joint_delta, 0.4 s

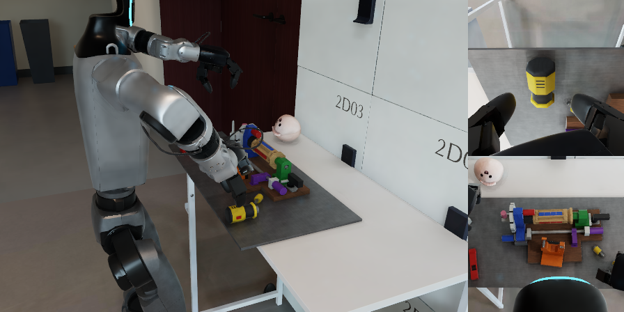R joints -38 -89 84 -22 -63 0 -34, 213 -159 65, 32 -4 -95, 2 100 -4, 56, tips -18 50 129, -19 116 126, -50 44 59. L joints -55 87 -60 -32 0 45 -3, 321 213 199, 16 -4 -99, 95 -25 17, 52, tips 13 52 125, 14 113 132, 46 41 54. Camera -90 -920 514, 34 85 -40, 93 -37 1

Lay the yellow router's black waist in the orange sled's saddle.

R514492512519495485454506t500500500i500499500m500500500 L500500500500500500500504t500500500i500499500m500500500
